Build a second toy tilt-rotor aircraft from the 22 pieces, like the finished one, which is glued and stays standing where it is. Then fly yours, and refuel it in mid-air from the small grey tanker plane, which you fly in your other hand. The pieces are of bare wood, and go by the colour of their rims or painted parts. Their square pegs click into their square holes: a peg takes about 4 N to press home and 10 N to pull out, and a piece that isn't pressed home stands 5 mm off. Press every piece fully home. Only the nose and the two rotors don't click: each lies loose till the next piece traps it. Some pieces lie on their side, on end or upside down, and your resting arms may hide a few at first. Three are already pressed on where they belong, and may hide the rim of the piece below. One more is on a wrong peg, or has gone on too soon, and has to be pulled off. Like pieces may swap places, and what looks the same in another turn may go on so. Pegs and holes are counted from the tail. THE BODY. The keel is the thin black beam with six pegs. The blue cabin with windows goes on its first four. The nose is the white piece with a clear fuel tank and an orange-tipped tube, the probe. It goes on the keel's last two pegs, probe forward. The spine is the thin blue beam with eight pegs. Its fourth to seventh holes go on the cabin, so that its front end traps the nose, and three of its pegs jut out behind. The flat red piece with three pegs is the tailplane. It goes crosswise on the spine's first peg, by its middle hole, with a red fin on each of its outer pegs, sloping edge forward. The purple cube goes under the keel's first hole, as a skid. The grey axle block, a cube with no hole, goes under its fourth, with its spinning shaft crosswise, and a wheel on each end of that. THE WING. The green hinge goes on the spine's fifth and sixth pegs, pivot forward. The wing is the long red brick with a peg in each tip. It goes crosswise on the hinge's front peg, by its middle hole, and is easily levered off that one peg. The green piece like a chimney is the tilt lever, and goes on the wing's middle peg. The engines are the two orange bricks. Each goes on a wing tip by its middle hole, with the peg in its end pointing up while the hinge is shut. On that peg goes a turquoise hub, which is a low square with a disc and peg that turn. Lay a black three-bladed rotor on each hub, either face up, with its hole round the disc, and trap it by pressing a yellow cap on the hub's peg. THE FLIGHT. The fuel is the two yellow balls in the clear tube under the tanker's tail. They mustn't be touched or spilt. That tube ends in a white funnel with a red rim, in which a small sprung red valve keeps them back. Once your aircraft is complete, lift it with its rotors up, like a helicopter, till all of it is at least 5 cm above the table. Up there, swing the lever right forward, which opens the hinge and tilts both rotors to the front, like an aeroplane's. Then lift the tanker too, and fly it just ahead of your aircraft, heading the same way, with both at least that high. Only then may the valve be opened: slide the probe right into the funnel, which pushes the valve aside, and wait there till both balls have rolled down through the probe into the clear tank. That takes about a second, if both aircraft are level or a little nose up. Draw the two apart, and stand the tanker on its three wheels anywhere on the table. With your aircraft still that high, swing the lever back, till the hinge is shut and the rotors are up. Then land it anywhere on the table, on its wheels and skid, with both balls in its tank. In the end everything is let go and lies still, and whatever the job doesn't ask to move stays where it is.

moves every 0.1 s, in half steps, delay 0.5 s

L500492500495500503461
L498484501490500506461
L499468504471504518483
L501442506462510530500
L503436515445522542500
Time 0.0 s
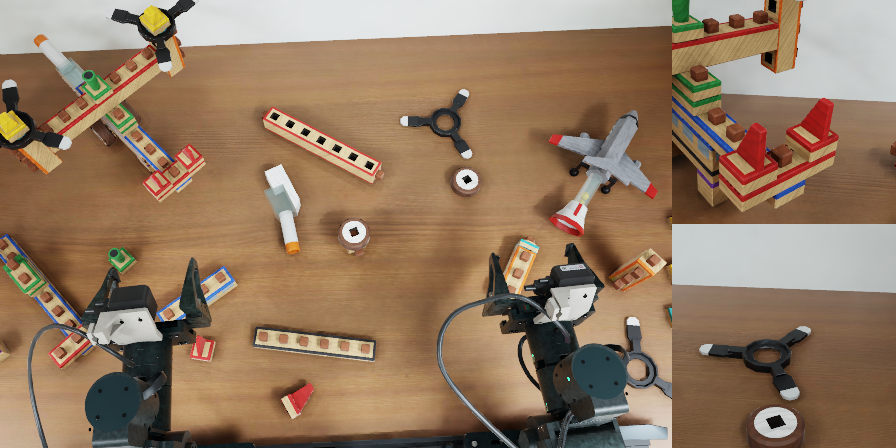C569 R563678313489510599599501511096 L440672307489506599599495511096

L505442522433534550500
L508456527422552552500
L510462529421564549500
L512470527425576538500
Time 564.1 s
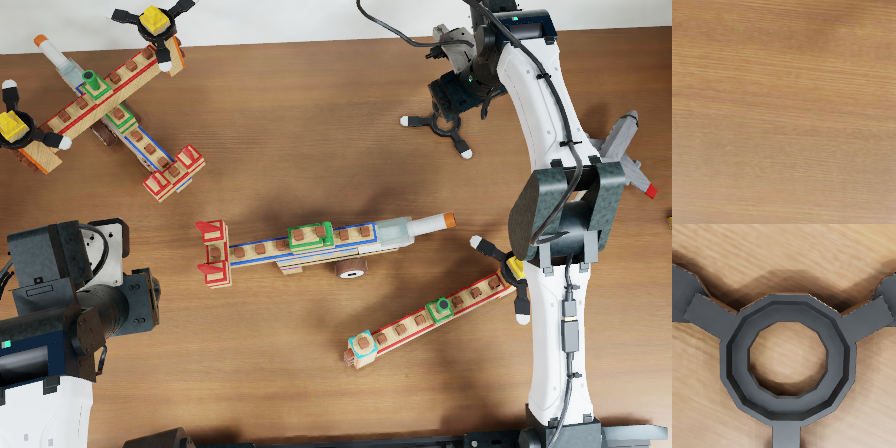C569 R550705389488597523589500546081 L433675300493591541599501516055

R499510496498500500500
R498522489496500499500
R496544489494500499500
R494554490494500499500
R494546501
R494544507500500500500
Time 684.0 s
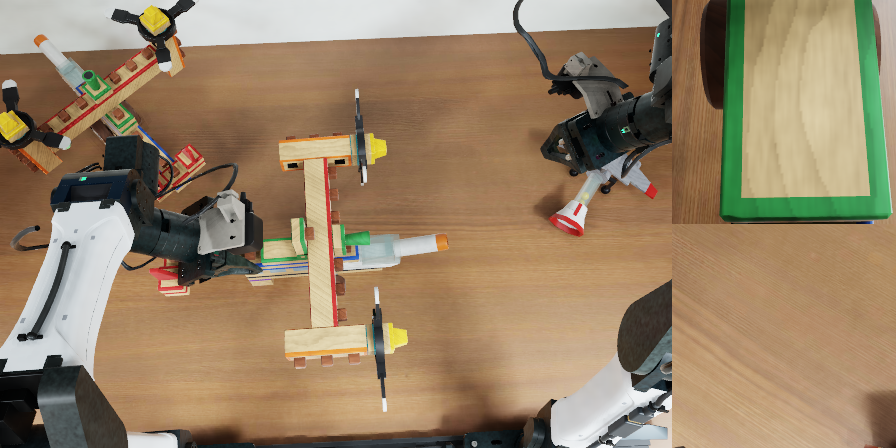C569 R579672352472592529590514541052 L473680311571570505507499400032

R592502528508586492500
R574500519508572494500
R562498515510560494500
R545498511507546496500
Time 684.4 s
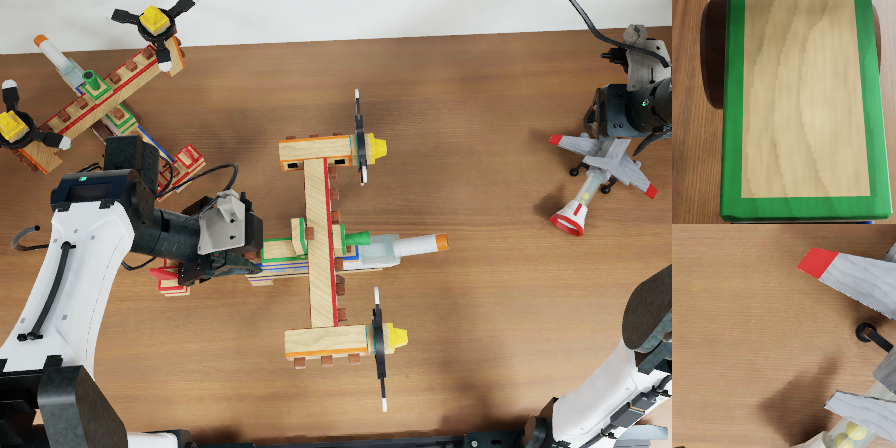C569 R595673360494593537600508498052 L473680311571570505507499400032

R533500508507536496500
R523502507505524497500
R518504504500516498500
R512508503499510498500
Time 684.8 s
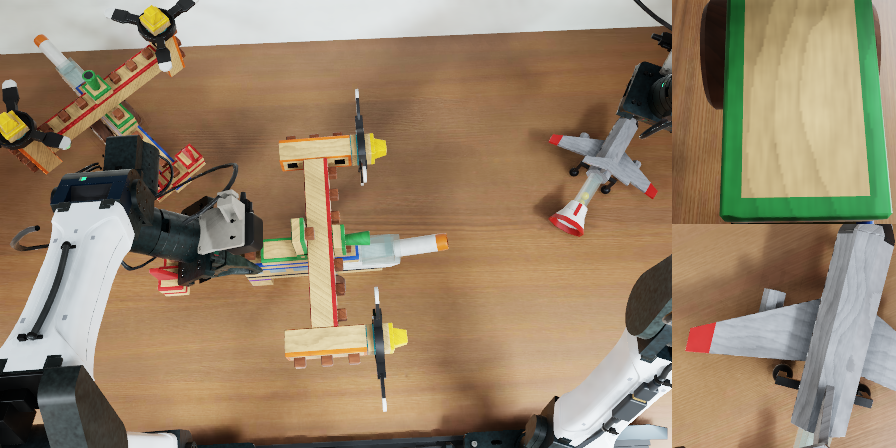C569 R608673364512591540592505460052 L473680311571570505507499400032

R512508503499508498500
R510508502499508498500
R510508502499506498500
R508506502
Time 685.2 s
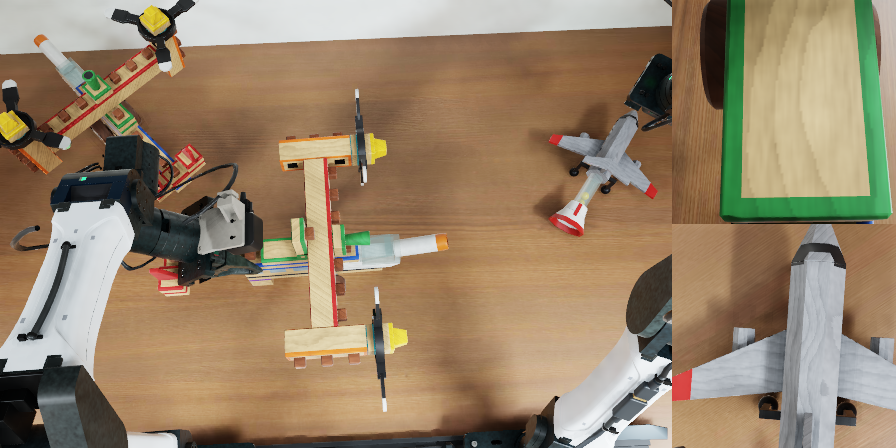C569 R611672365519589541585506447052 L473680311571570505507499400032

R506502501
hold
hold
hold
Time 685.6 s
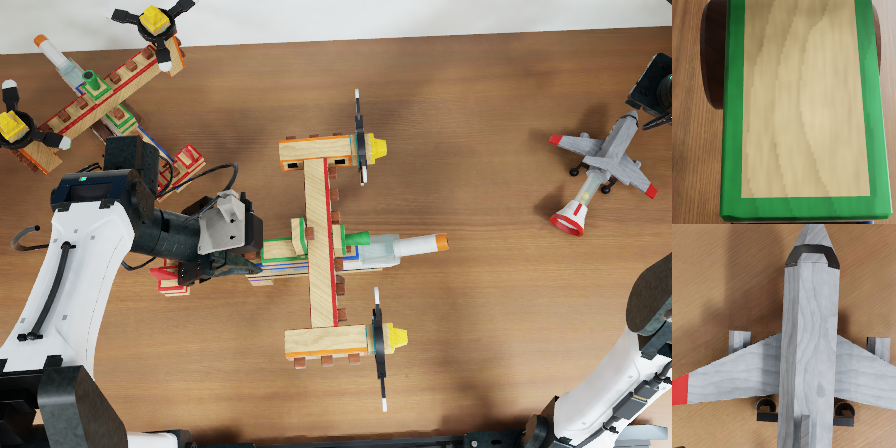C569 R612672365520590539583506445052 L473680311571570505507499400032

hold
hold
R501512502498500501500
R503524503495500503500
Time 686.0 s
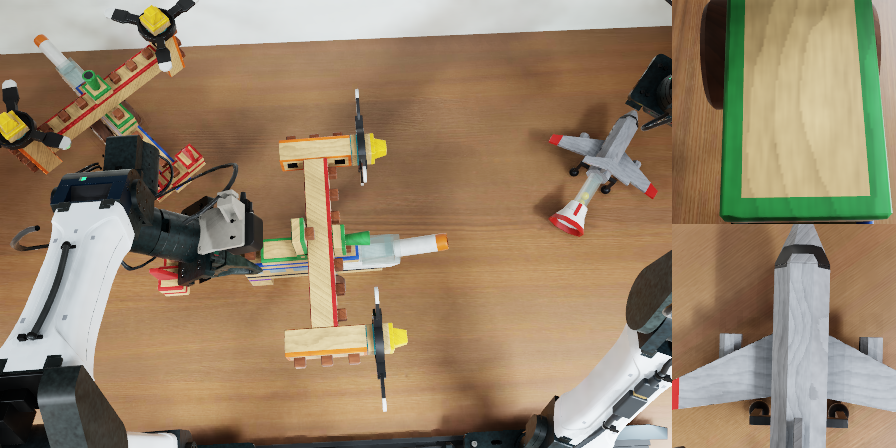C569 R613673365521590539583505444052 L473680311571570505507499400032

R504556507489500504500
R504580511484500507500
R502600511480500508500
R502610509477500509500
R503592507482500508500
R501576506486500507500
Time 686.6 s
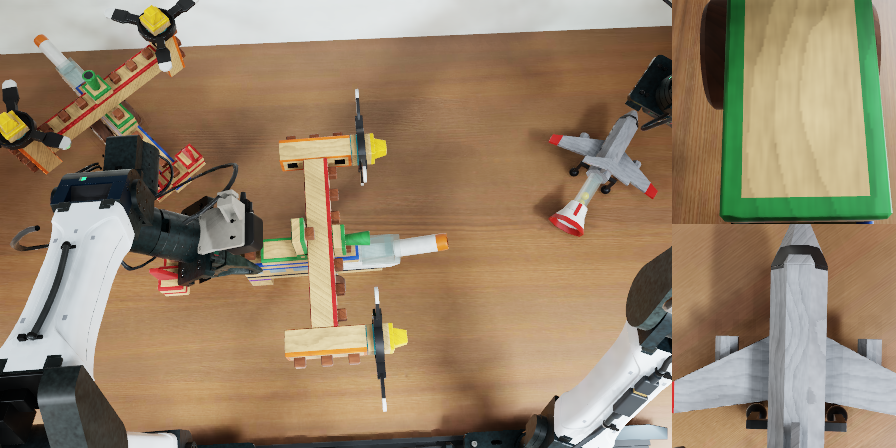C569 R614675366521590537582504444052 L473680311571570505507499400032

R499546504493500504500
R499528504
R497512503
R496508499
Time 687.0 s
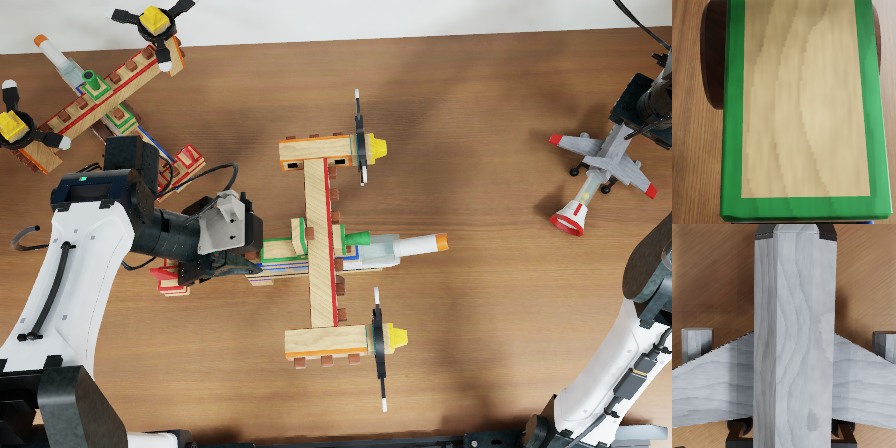C569 R614692367517595526582501443052 L473680311571570505507499400032

R494522490495500505500
R493534488491498504500
R493548488491498504500
R494558490493498504500
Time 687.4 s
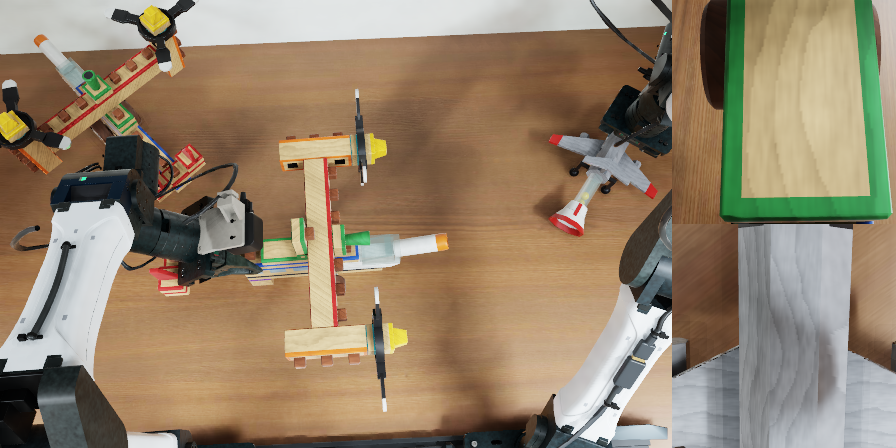C569 R615700369516596523582500443052 L473680311571570505507499400032

R493558488493498504500
R492560482490498506500
R492554482490498506500
R492548484493498504500
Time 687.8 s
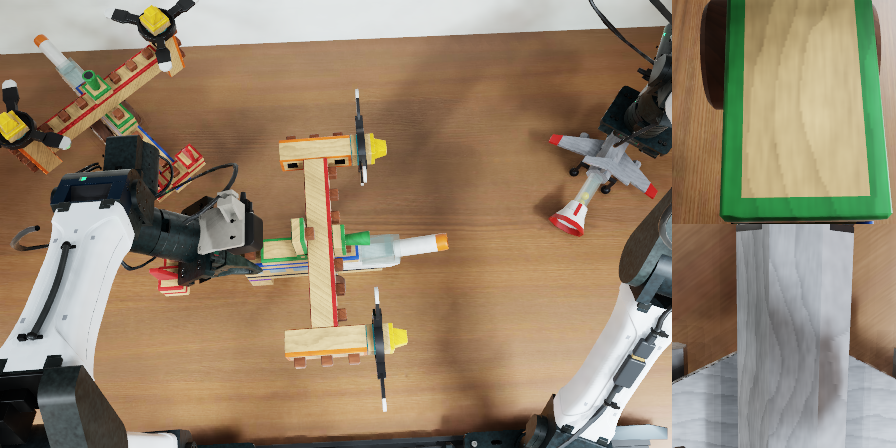C569 R615702369516596522582500443052 L473680311571570505507499400032

R493538488495498503500
R492528492
R491524488495498505500
R491522488495498503500
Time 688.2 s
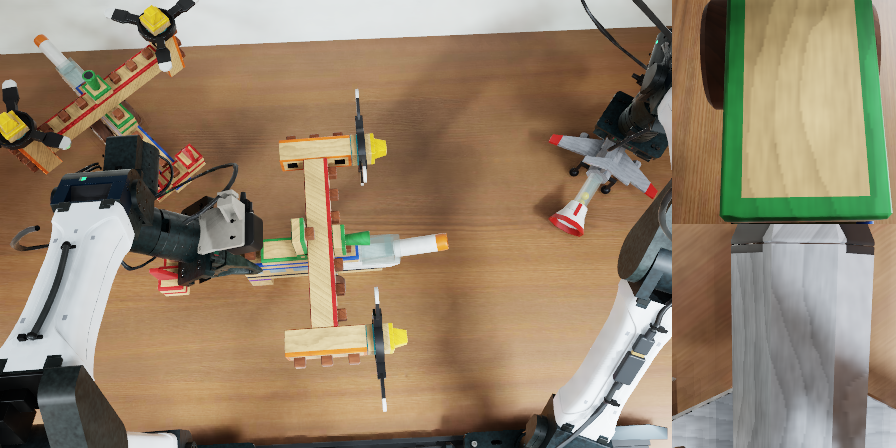C569 R616707370516596522582500443052 L473680311571570505507499400032

R491516488495498503500
R489518485493498504500
R490518483493498504500
R489518485493498504500
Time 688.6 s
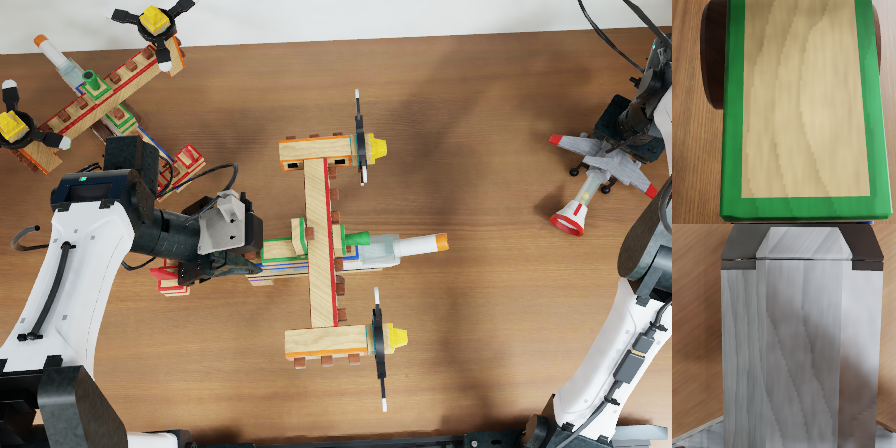C569 R616710371516596523582500443052 L473680311571570505507499400032

R489518485493498504500
R491514488495498503500
R494510492
R495504497
R496498501
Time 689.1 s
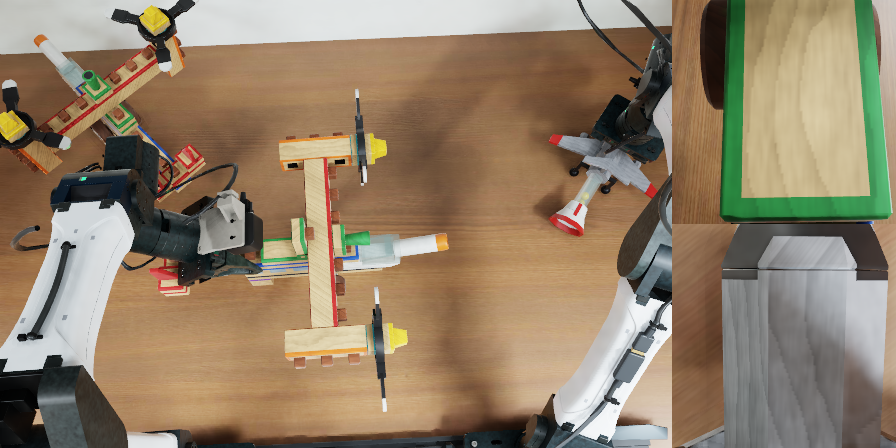C569 R616710371516596523582500443052 L473680311571570505507499400032

hold
R498498501500498500460
R498498501500498500460
R500498500500500498467
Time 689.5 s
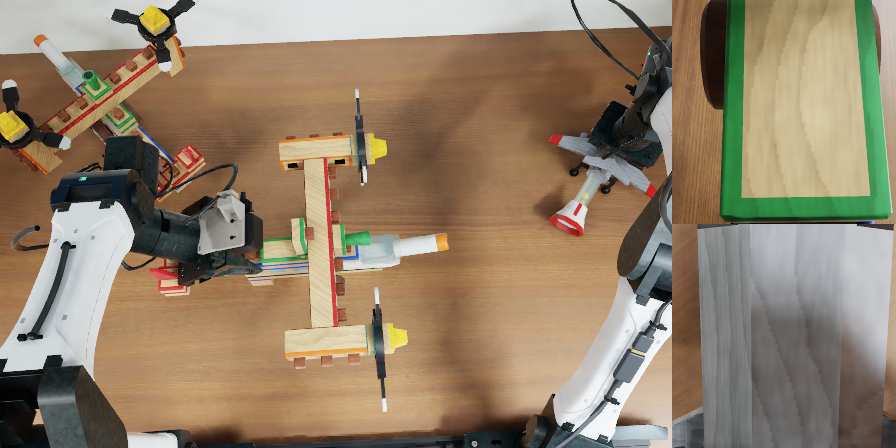C569 R616712369515597521582499443052 L473680311571570505507499400032

R500498500500500500467
R500500498500500500467
R500498500
R500500500
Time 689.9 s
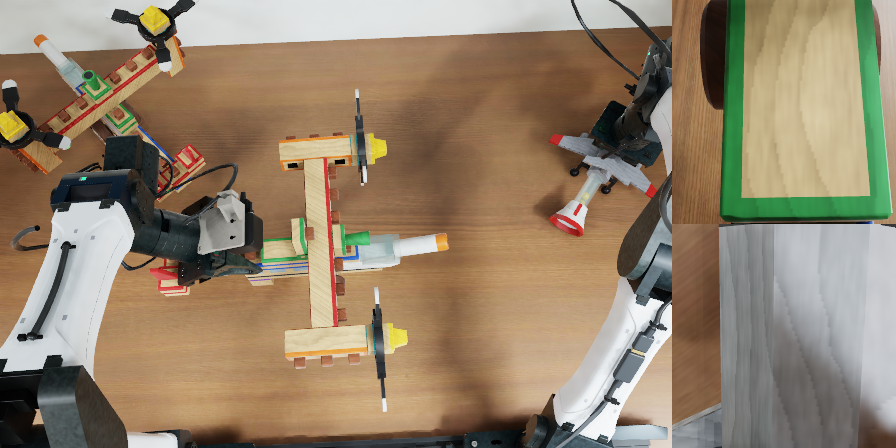C569 R615712369514597521582501443034 L473680311571570505507499400032

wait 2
R503488505502500499490
R506476510505500497490
R505448514509500498490
R506420518511500496490
R495396511512502495490
R488376509516504493490
R477362495518514492490
R466352488521522490490
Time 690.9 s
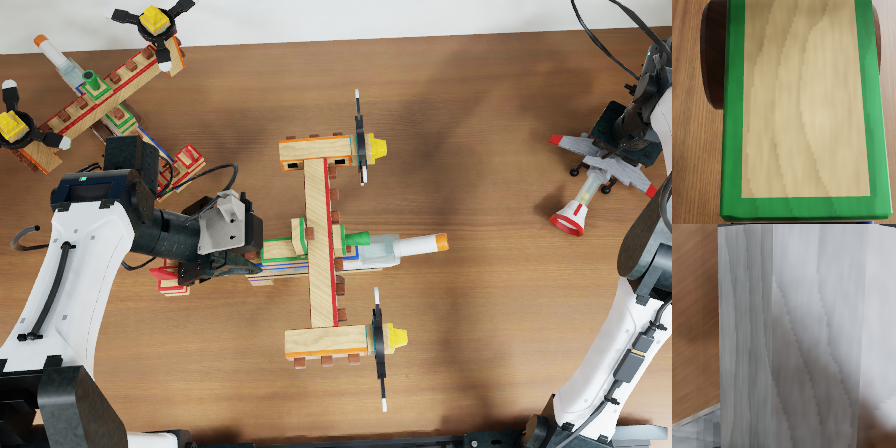C569 R615712369514597521582501443034 L473680311571570505507499400032

R458354476523532491490
R455374456518540492490
R458394445514548493490
R461402439514552493490
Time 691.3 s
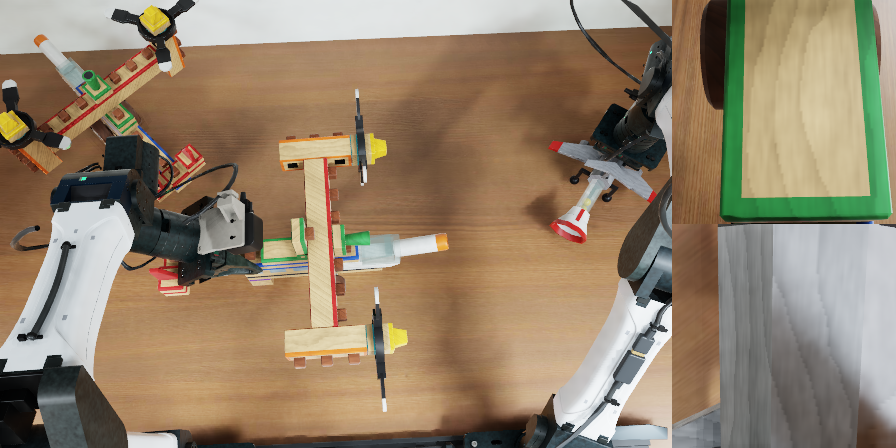C569 R613707364512598514581498442034 L473680311571570505507499400032

R465402438516554493490
R468402435518554492490
R471404432518554492490
R472410426516554492490
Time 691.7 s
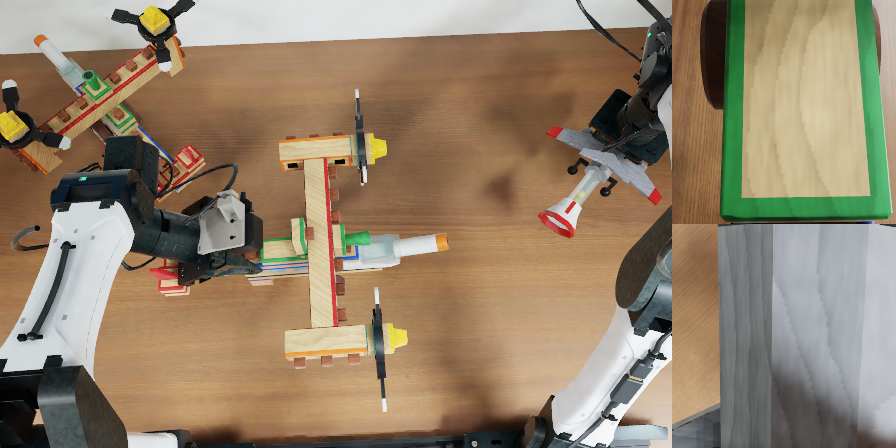C569 R604690357516597515572499431034 L473680311571570505507499400032

R475418422516554492490
R478422421517554490490
R481430424514554491490
R484436426514552491490
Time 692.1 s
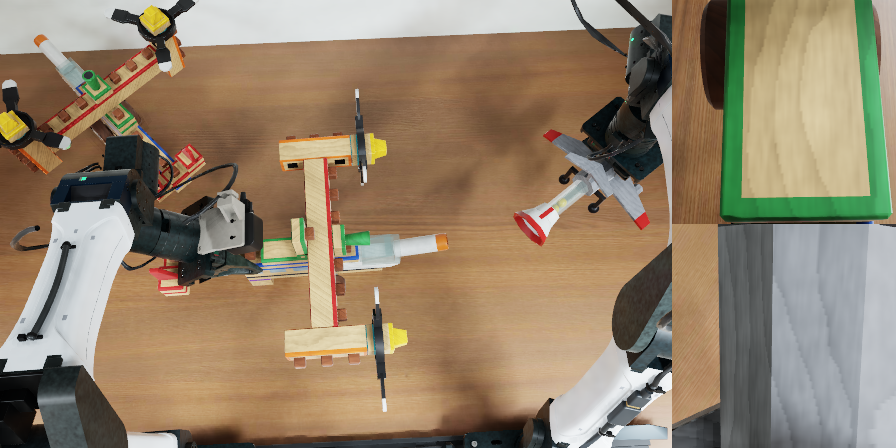C569 R597681346520597512557498418034 L473680311571570505507499400032

R486450437514546491490
R482460446512540491490
R472472461511530490490
R464484471508522492490
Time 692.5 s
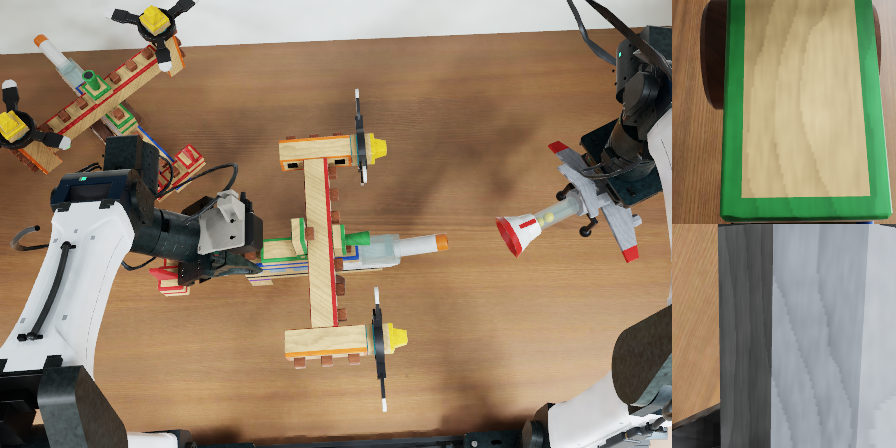C569 R591671330525597505534496406034 L473680311571570505507499400032

R469488484510518492490
R480486491510516492490
R495480497512516493490
R503478497512514493490
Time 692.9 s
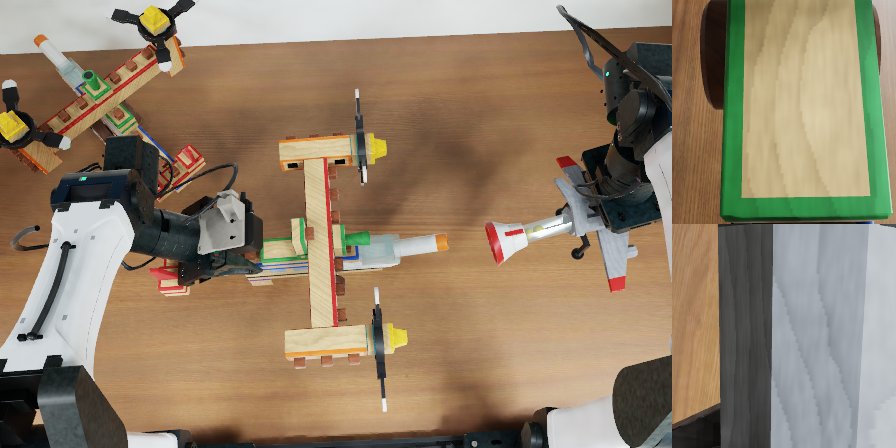C569 R587667321527596501518496402034 L473680311571570505507499400032

R507478497512510493490
R507478497510508492490
R507478497510506492490
R506478499510504494490
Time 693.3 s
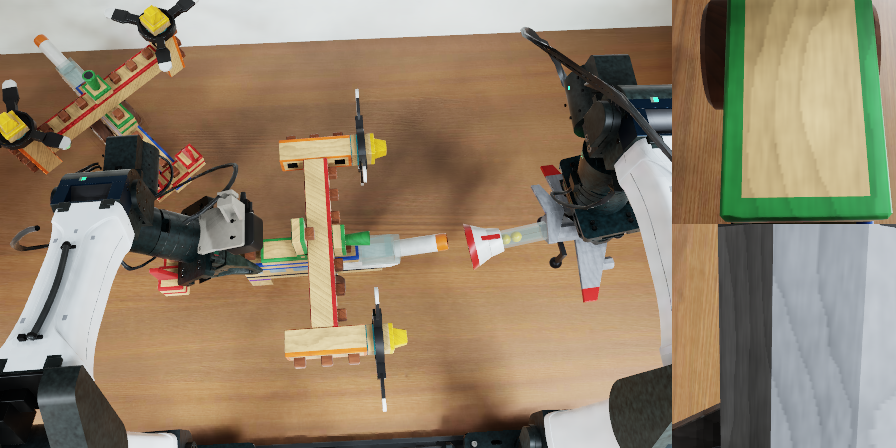C569 R581669319528596499512495401034 L473680311571570505507499400032

R506480499509502496490
R504486501507502497490
R503490503
R501494504
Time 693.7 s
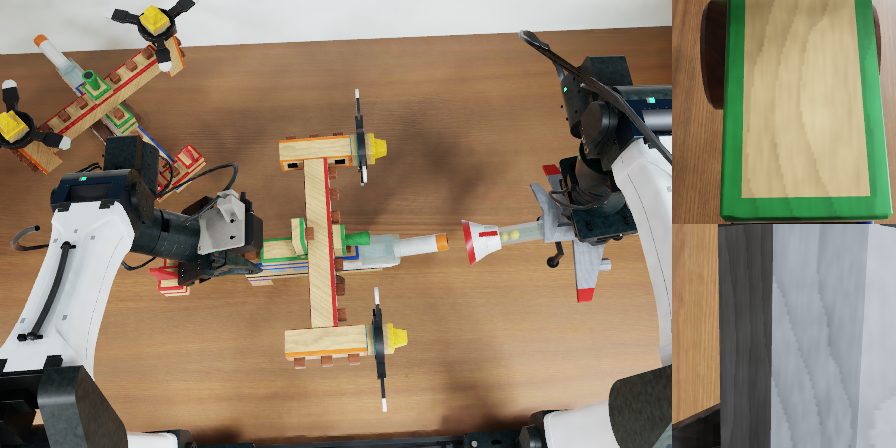C569 R580669318530596499507497400034 L473680311571570505507499400032

R499496504
R499496504
R499496504
R499496504
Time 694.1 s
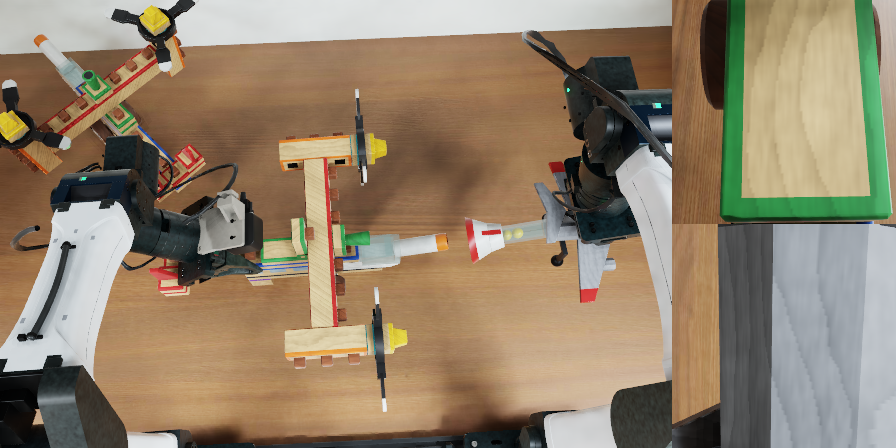C569 R581667318531595502506500400034 L473680311571570505507499400032

R499496504
hold
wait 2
R498500501
R496498501
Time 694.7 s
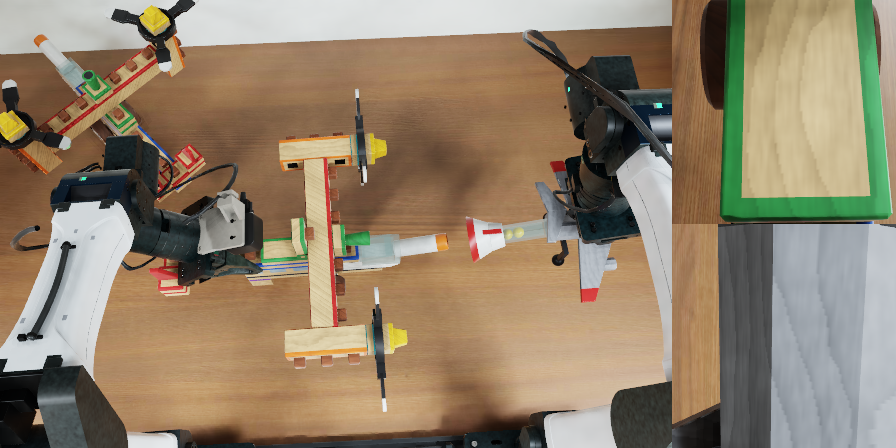C569 R581666318532595502506500400034 L473680311571570505507499400032

hold
hold
hold
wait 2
R496504501498498500490
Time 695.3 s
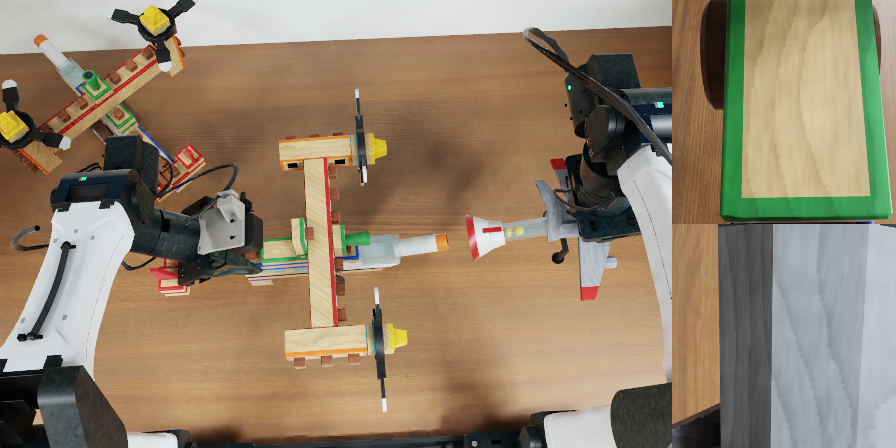C569 R581666318532595503506501400034 L473680311571570505507499400032

R489506502
R480510499496496499490
R474514498496496499490
R474516496
R475518494
R479520493494502499490
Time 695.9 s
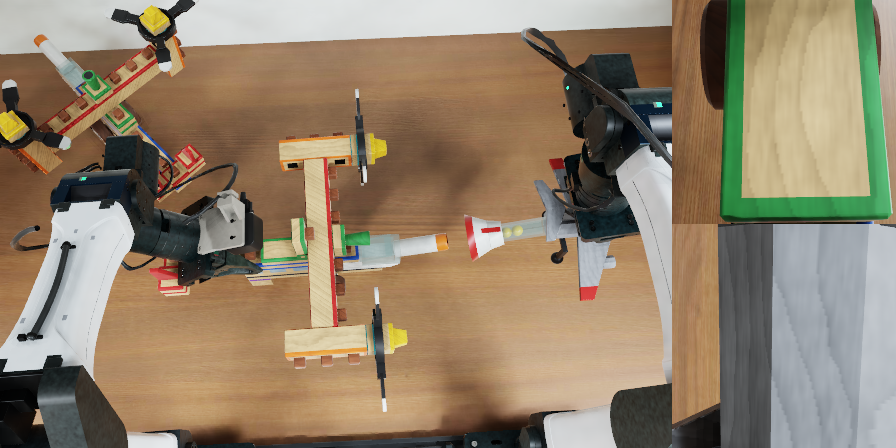C569 R580665318532595503507501400034 L473680311571570505507499400032

R480524491492504498490
R481526492492504498490
R481528492492504498490
R482528490490504498490
